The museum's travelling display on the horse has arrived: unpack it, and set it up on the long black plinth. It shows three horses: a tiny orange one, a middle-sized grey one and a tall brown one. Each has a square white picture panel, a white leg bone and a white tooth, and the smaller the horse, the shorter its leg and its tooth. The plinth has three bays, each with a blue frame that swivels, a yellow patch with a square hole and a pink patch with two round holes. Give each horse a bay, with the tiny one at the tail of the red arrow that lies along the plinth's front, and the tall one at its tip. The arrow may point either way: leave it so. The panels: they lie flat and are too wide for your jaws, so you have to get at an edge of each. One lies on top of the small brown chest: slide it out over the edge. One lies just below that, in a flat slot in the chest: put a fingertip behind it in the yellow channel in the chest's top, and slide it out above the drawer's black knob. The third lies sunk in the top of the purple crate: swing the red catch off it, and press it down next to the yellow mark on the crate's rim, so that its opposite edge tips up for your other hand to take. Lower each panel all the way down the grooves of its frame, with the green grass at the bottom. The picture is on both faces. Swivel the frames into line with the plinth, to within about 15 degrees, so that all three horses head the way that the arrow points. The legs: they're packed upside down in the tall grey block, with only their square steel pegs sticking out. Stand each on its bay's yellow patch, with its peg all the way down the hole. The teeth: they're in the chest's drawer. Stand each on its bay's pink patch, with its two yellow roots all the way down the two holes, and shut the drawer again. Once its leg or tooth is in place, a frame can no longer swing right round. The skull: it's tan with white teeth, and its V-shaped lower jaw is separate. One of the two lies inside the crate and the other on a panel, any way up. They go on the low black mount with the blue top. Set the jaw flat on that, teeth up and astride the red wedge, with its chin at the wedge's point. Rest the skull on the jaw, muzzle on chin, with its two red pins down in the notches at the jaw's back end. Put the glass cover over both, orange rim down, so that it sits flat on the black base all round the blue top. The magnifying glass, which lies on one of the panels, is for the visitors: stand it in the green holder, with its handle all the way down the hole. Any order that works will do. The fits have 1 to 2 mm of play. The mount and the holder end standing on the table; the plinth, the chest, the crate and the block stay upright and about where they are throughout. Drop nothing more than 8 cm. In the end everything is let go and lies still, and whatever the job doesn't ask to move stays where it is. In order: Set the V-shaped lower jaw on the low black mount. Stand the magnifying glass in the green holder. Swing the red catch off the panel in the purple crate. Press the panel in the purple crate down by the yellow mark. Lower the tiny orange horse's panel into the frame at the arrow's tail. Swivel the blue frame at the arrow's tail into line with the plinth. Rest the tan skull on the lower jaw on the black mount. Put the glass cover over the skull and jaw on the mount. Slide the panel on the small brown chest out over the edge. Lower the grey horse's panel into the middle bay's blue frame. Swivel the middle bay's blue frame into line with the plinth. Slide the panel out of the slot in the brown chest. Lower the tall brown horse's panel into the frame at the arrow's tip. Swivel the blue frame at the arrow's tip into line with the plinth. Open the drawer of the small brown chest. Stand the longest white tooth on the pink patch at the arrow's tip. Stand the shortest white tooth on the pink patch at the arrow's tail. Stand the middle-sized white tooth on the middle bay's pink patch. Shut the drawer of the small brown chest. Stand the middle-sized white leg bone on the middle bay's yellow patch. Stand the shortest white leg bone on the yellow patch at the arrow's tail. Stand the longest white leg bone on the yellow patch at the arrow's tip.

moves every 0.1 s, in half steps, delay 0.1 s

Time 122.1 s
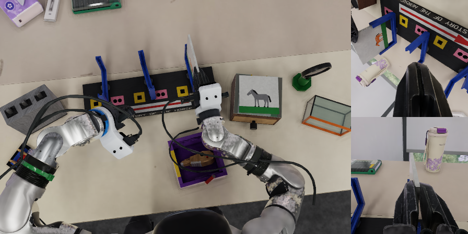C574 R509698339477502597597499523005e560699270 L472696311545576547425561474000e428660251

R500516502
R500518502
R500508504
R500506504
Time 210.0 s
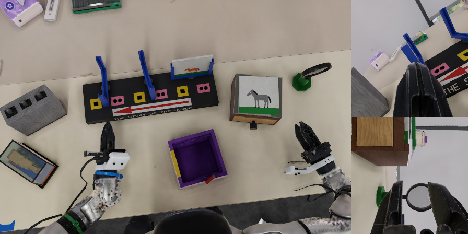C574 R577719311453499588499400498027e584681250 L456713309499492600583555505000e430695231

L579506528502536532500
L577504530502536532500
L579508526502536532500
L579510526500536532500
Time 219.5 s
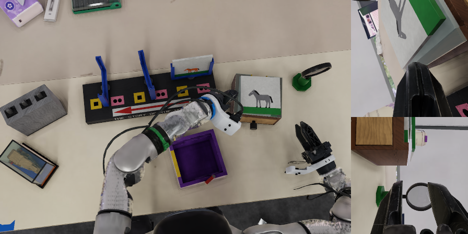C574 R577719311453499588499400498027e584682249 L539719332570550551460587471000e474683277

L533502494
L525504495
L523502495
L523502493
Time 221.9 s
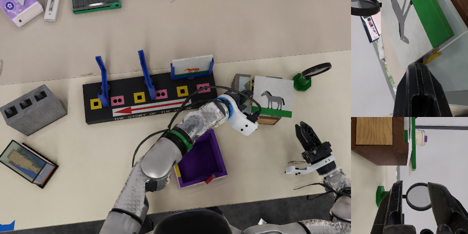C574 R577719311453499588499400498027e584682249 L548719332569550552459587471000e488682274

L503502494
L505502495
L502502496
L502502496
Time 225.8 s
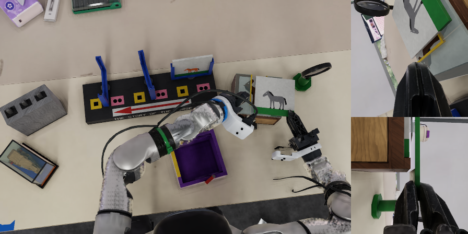C574 R571719319460500592498400499005e584681250 L543710328570551550458586471004e473679278

R478444479503490506495 L427432507501522494520
R445458491508480515495 L447436489499524494500
R432478496508474519495 L455444486499522494500
R432482494506472517495 L449446490501516494500
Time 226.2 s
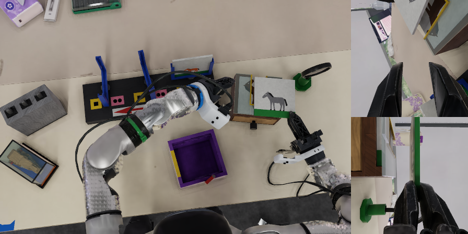C574 R568712316455498589501400498005e585675249 L530700330575549545457587476028e462674278

R432484494506470515495 L447444489503516494500
R436482494506472513495 L447446491503512494500
R436482492506470513495 L449444486505514493500
R440480493506470513495 L443444489505512493500
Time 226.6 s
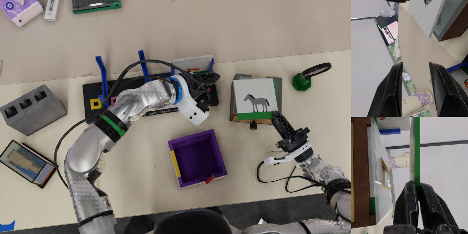C574 R556709315442491581510401496005e584677250 L520691329580546539458589482028e454669276

R440480493504470513495 L441444489505510493500
R443480491504470513495 L437456486505510493500
R441478491504470513495 L429466485507508493500
R441480489503470510495 L429474485507506493500
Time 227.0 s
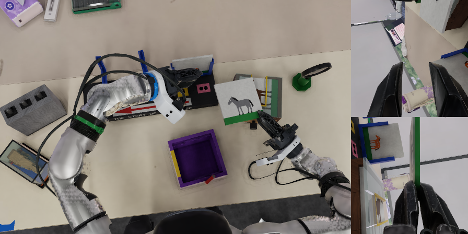C574 R546706314429484569519402496005e583679253 L509683327583542537459590488028e447666273

R443478489503470510495 L428494479503506492500
R441476487503470510495 L429510473501506494500
R443478487503470510495 L429518471500506496500
R437476484503468510495 L445520455499512494500
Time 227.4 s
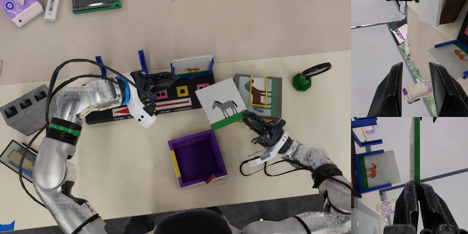C574 R536702312420478555525403498005e582681256 L496682324585539535462592491028e441666269

R435476484503466510495 L463524443497518494500
R443478485503470508495 L477522445495518493500
R451482490501476506495e484520516 L490512465497512496500e489518489
R457484493501482506495e486520514 L496504483498506498500e497514496
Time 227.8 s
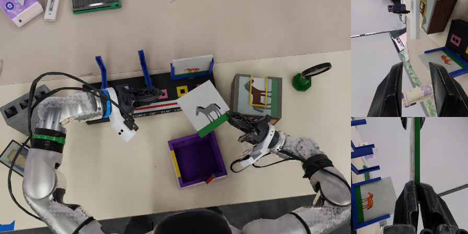C574 R526699310412473540530405501005e579684261 L489685316589537527464593493028e436668265

R462480497503486506495 L499500496
R470482498503488504495
R476484499503490504495
R478486499503492504495
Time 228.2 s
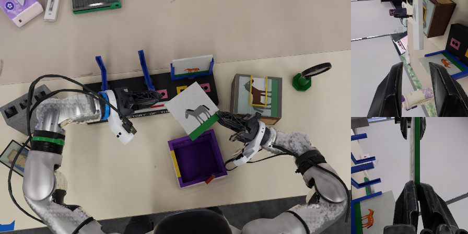C574 R520697310410471533532405504005e577686263 L489685314590536526464593494028e436669264

R480488500501492504495
R480488498501492504495
R480488498501492504495
R484488498501494504495
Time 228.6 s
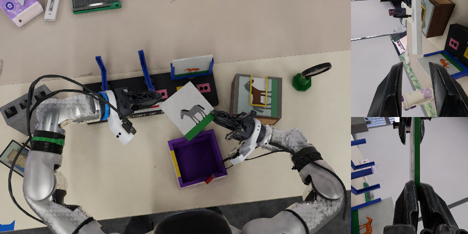C574 R517696309409470529532405504005e576687264 L489686314590536526464593493028e436669264

R488490499501494504495
R494490499
R494490499
R496490500
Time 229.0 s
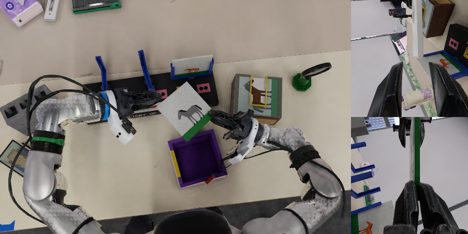C574 R516696309409470528533406505005e575687265 L489686314590536526464593493028e436669264

R496490500
R496492500
R498496500
hold
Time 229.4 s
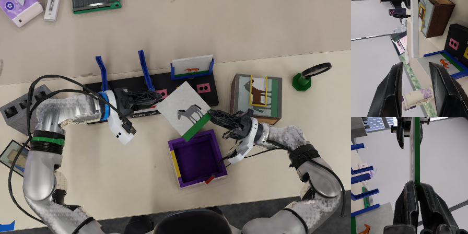C574 R515695309409469527534406505005e575687265 L489686314590536526464593493028e436669264

hold
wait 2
L515504506
L529508510
L535510512
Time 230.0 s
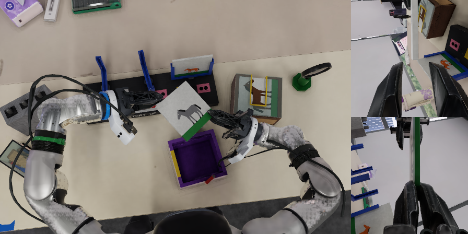C574 R515695309409468526534406505005e575687265 L490686315590536525465593493028e436670265

L527510509
L519512508
L517510506
L517510506
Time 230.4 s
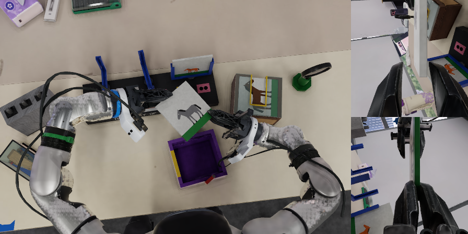C574 R515695309409468526534406505005e575687265 L495687316590535525466594493028e438671266

L516510504
L516510504
L516508504
L512508503
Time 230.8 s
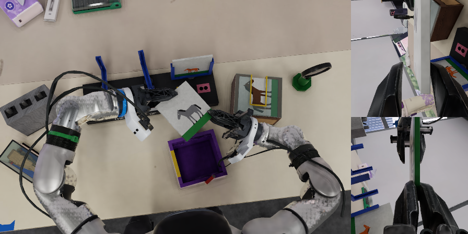C574 R515695309409468526534406505005e575687265 L498688317590535526465594493028e439672267

L506506503
L502504500
L500502500502500500472
L500502502502500500472
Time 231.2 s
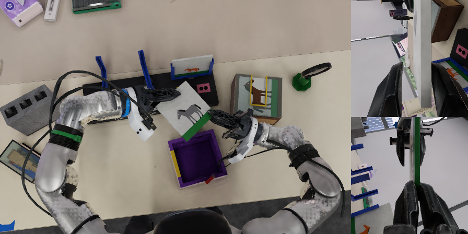C574 R515695309409468526534406505005e575687265 L499689317590535525465594493022e440672268

L500502500502500502485
hold
hold
hold
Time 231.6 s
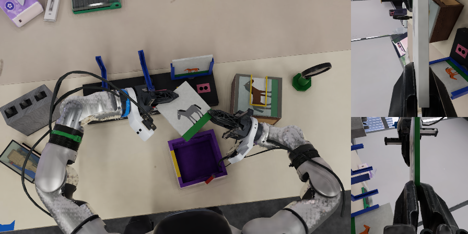C574 R515695309409468526534406505005e575687265 L499689317590536526465593493005e440672268

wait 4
R498500500500500500516
R498500500500500500516
R500500498500500500512
hold
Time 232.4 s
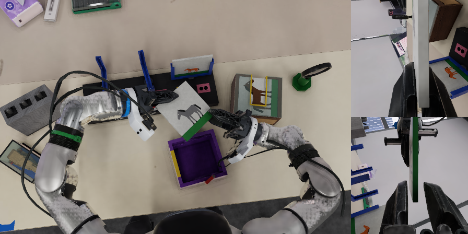C574 R515695309409468526534406505018e575687265 L499689318590536526464593493005e440672268

hold
hold
hold
R515508526
R528514552
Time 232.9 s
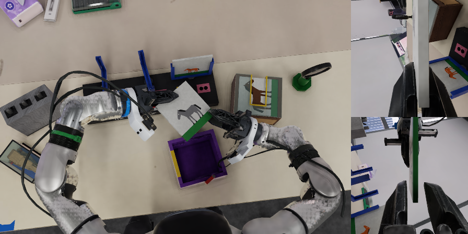C574 R515695310409467526535406504019e574687266 L499689318590536526464593493005e440672268

R523518545
R497512540497508492500 L488496501503498510496
R467496542501516490500 L474494501507498521496
R451480550507518495500 L470492500509498525496
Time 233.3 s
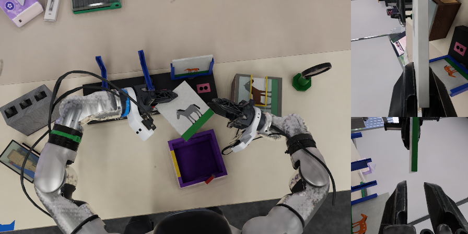C574 R517696317409470528533406503019e569688271 L498689318588539527461592494005e440671267

R447472554506520497500 L473500507508494529496
R445474556505522495500 L476504515508492531496
R447474552502522496500 L477506519508490529496
R466480534502514498500 L476506527510486533496
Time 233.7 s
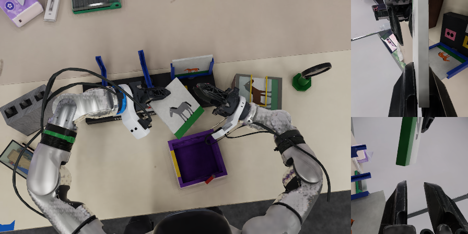C574 R507694326412472538529404497019e566689273 L494687319580551531447585499005e438667267

R484488516502506500500 L473504535513482538496
R495492505 L475502541517480540496
R494492501 L470502543517478540496
R496494501 L471502541517476542496
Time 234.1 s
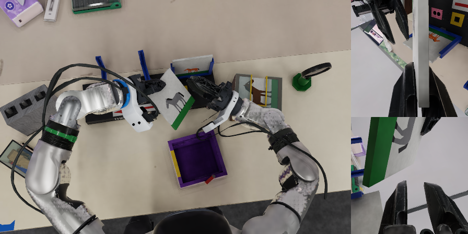C574 R505692329414473542528404495019e565689274 L491687324565563543431572500005e439663267

R496494501 L473500541517476542496
R498494500 L473500539517476540496
L471500539517476540496
L471498539519476541496
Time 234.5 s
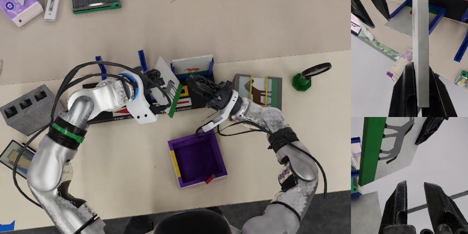C574 R504692329414472542528404495019e565689274 L487686331543571556416554497005e442660269

L469494538519474541496
L471494537521474541496
L471494537521474541496
L473494535523474539496
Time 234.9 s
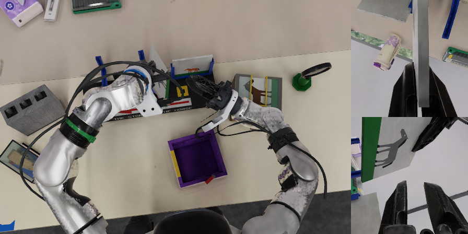C574 R504691329414472542529404495019e565689274 L484685336519571567407534490005e445658271

L472492533523474539496
L470490531526472537496
L472488529526474537496
L473494525526474537496
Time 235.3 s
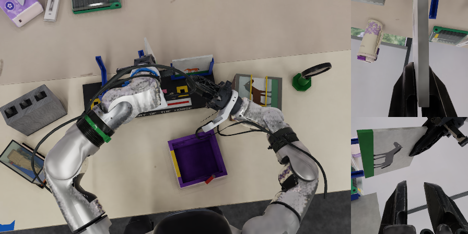C574 R504691329413472542529404495019e565689274 L481685341495564576403516480005e450658274

L475496521522478533496
L478498517519482529496
L480502514514488518496
L482506512509492509496
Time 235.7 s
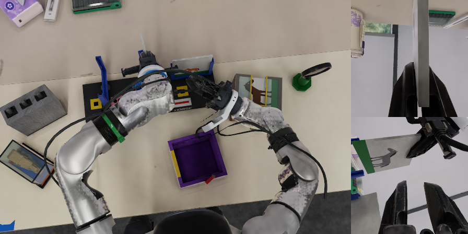C574 R504691329413472542528404495019e565689274 L479685343477554581404502471005e454659276

L485510510505494505496
L489506509503496504496
L489500507505496505496
L491498505506498503496
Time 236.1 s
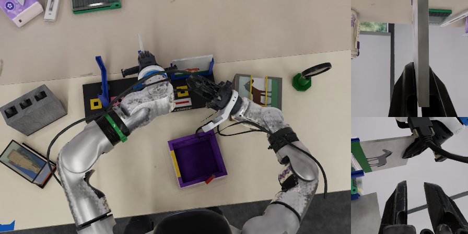C574 R504691329413472542528404495019e565689274 L478687344474553581405500469005e454660276

L491496505
L494496503
L491496505
L494496503
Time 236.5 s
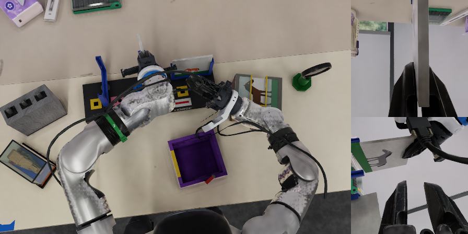C574 R504691329413472542528404495019e565689274 L478687344474552581405500469005e454661276

L496498501
hold
hold
hold
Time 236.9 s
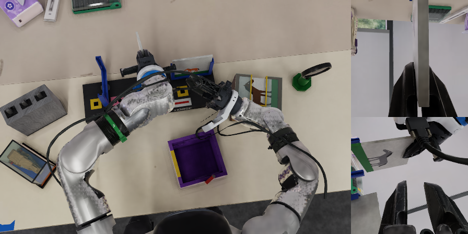C574 R504691329413472542528404495019e565689274 L477687345473551582405500468005e454661276

hold
L500506500
L502510500498500500496
L502510500
L504508500
L502508500
L504508500
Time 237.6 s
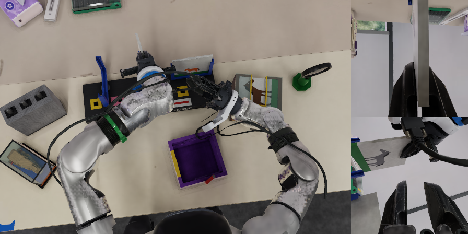C574 R504691329413472542528404495019e565689274 L477688345473551581405500468005e454661276

L504508500
L504510500
L504514500
L504520500
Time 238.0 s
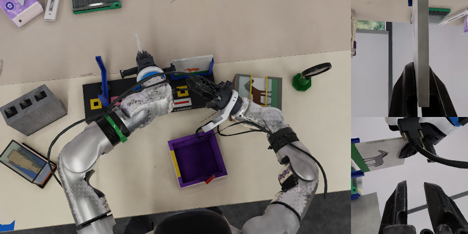C574 R504691329413472542528404495019e565689274 L477689345472550582405500468005e454662276

L506518501
L504512499
L504506499
L504504499
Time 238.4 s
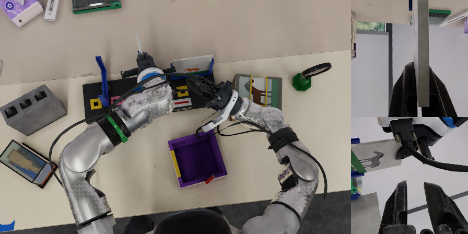C574 R504691329413472542528404495019e565689274 L477691345472551582405500468005e454663276

L504504499
L504504499
L504504499
L504504499
L502504498
L502504498
hold
L502506498
L502508500
L502524500
L502538500
L500546500
L500544500
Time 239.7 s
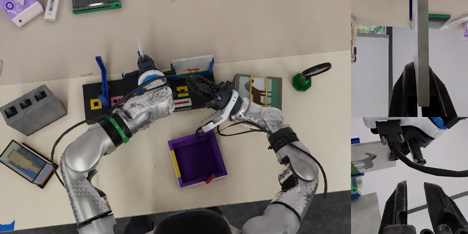C574 R504691329413472542528404495019e565689274 L477696345473551581405500468005e454666277

L500528500
L502524502
L500524502
L500526502
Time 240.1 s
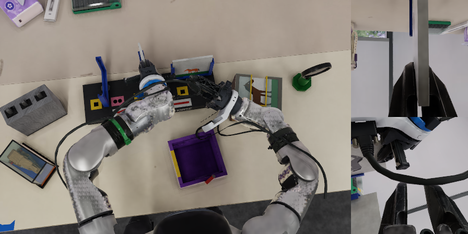C574 R504691329413472542528404495019e565689274 L477701345473552581405500468005e455669277

L500514502
L500512502
L500512502
L498514502
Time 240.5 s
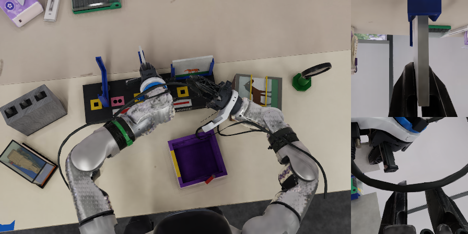C574 R504691329413472542528404495019e565689274 L477705345473552581405500468005e455671277

L498514502
L498514504
L500510504
L498504504
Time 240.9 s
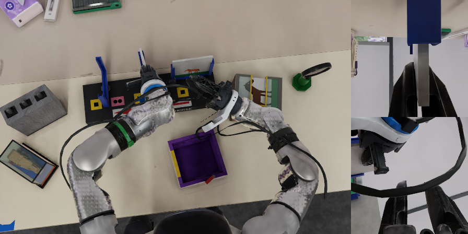C574 R504691329413472542528404495019e565689274 L477708345473552581405500468005e456673277

hold
hold
hold
hold
hold
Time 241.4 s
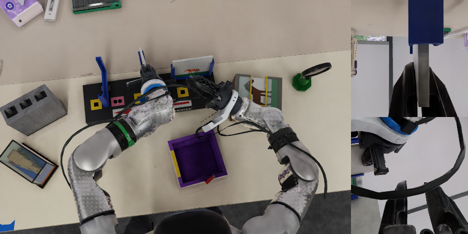C574 R504691329413472542528404495019e565689274 L477708345473551581405500468005e456673277

hold
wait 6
L500504500500502502514
L500504500500502500514
L498502498500500502510
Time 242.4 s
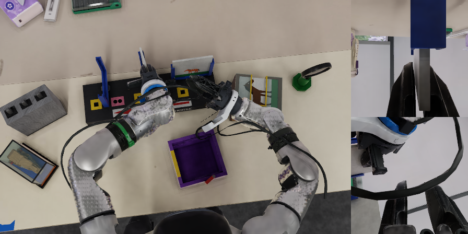C574 R504691329413472542528404495019e565689274 L478709345474552582405500469012e456673277

L498490502
L498488504
L498490504
L500492502
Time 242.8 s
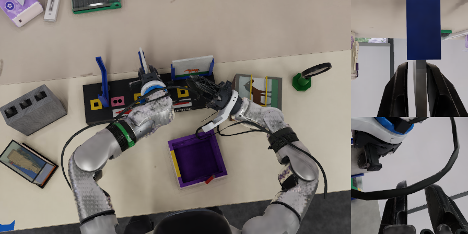C574 R504691329413472542528404495019e565689274 L477709345473552581405499469017e456673277

R514510514487508494480 L500464502
R529520526473514491480 L500436500
R542520533465520490492 L515438496500500484500
R542520533463520491500 L530460490498500468500
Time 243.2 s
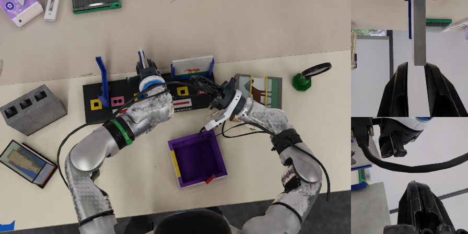C574 R508694332415481548523403503000e567688273 L477701346473549583405500469017e455670277

R542520531463520491500 L538482489499500458483
R543522530461520491500 L535490490502500454483
R545522530461520491500 L533506490502500454494
R545522530461520491500 L532510490504500454500
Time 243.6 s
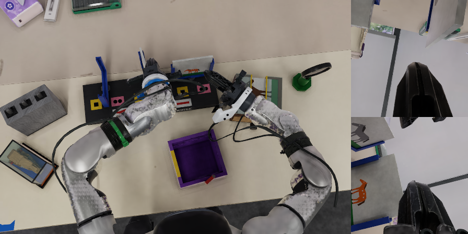C574 R515698337421499561518404522000e570686271 L482697344484553583407521469000e453670276

R543524528461518491500 L532516488504500454500
R543522526463518489500 L530516488504500452500
R543520524463520489500 L530516488504500452500
R546520522463522489500 L528516489504500454500
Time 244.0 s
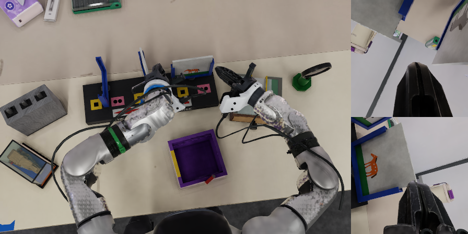C574 R523703341428519567514410541000e572683270 L487701342498554584416545469000e451676274

R546520520461522491500 L528516487504500454500
R546522520461522491500 L532516486504502454500
R546520516461522491500 L530514486506500452500
R549520514463522489500 L530514486506500452500
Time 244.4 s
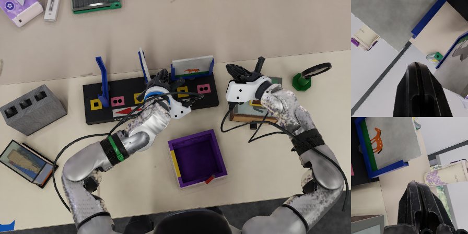C574 R530706344439539569515421559000e573679270 L491704340511551585431565470000e450683272

R553520513463524489500 L526514487506500452500
R551522510463526489500 L524514487506500454500
R554520507463528489500 L522516489506498454500
R554520505463528489500 L522516489506498454500
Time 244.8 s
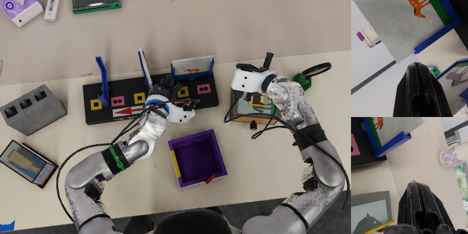C574 R538709346450558565519434573000e573676272 L494708338522544587451582472000e450691268

R554520501465530490500 L515518490506498454500
R552520500465530488500 L511522491506496454500
R534516498477520491500 L507514495504498468500
R531510498481518494500 L498516498503496472500
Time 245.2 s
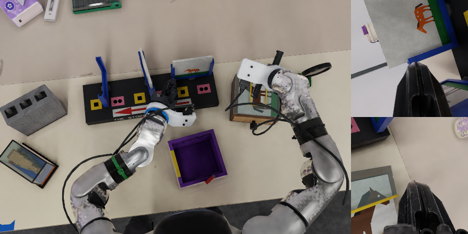C574 R545712346464573559527448581000e571674274 L496712337530534589473593473000e451698263

R533512496481518492500 L492518499503494474500
R532508498481520492500 L490524497501494474500
R524508499487514494500 L499514496500498482500
R523506497491512495500 L500508498499500488500
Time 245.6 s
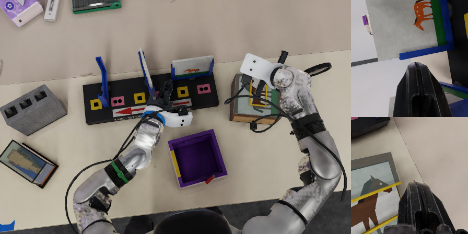C574 R549713345472580553533456584000e570672276 L493714337530528591487596475000e451701260

R521506497491512493500 L502506498499502494500
R521504497489512493500 L500508498
R522504499489512493500 L500506498
R523506497489512493500 L498506500
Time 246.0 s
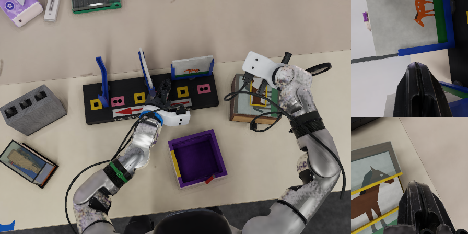C574 R552714344477584549538461584000e569672277 L492714338530526592489596476000e451701260

R518504498493510493500 L500506498
R512500501497506496500 L504504497
R506498503 L507502495
R506498503 L507502495
